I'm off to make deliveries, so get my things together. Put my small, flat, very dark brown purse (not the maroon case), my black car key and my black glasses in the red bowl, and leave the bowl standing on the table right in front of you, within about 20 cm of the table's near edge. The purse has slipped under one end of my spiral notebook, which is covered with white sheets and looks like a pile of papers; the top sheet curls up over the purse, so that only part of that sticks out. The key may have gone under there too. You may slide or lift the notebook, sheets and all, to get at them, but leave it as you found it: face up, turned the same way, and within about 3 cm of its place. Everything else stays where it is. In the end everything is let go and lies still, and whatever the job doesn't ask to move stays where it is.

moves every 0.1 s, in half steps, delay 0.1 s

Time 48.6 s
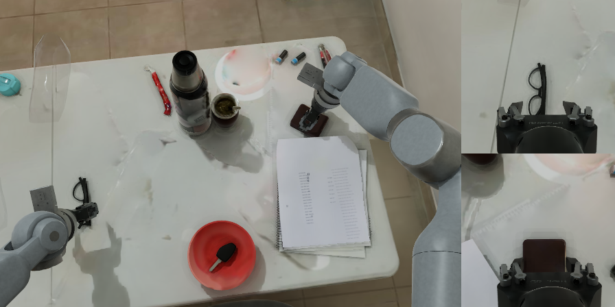C570 R551796381487599508549499587068e581665308 L403780313490591540597500523072e370665214

hold
hold
hold
hold
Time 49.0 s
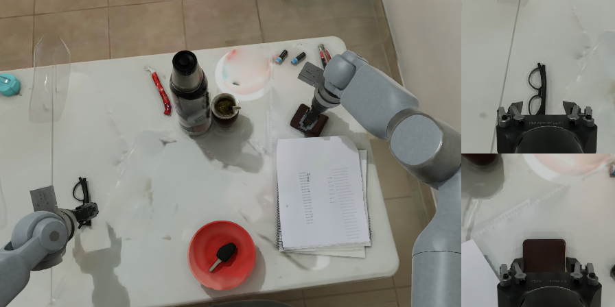C570 R551796381487599507549500587068e581665308 L403780313490591540597500523072e370665214

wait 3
R499480504
R498458506
R499424512
R501404513
R479414476502504499490
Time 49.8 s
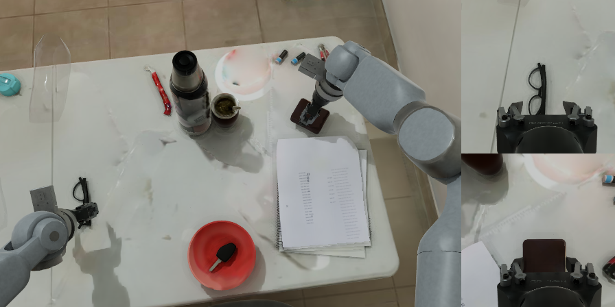C570 R550786382486599507549501587068e583658308 L403780313490591540597500523072e370665214

R459436435501508498490
R431472391495508503490
R425492383497508503490
R429500376498508501490
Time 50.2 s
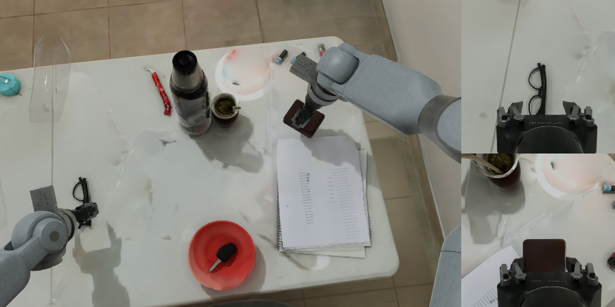C570 R542775371488599510555498583068e591644305 L403780313490591540597500523072e370665214

R427500377498508501490e512472493
R429498378498508501490e497474497
R434500381498508499490
R433500379496508501490
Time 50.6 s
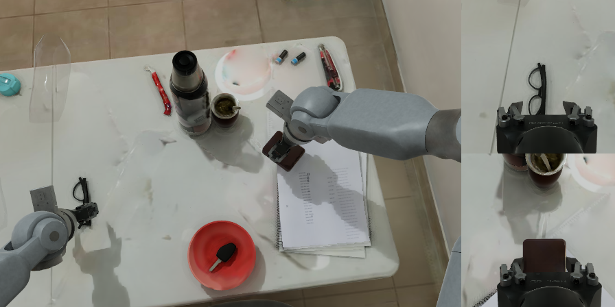C570 R529775348489599511562498578068e594640304 L403780313490591540597500523072e370665214

R428498380498508501490
R430500382498508501490e456484511
R429502378498506501490e445488512
R437500384501506498490
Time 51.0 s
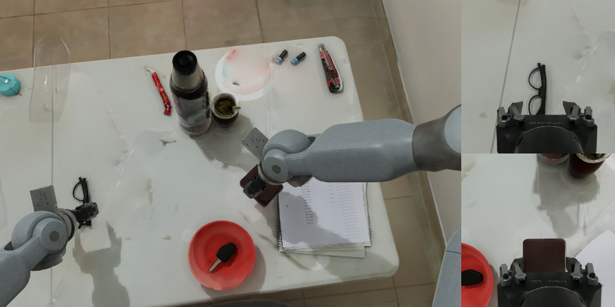C570 R514775326488599511569500572068e588639305 L403780313490591540597500523072e370665214

R436500380498508499490
R433500379496508499490
R434500381498508499490e465568514
R440508397e479590511
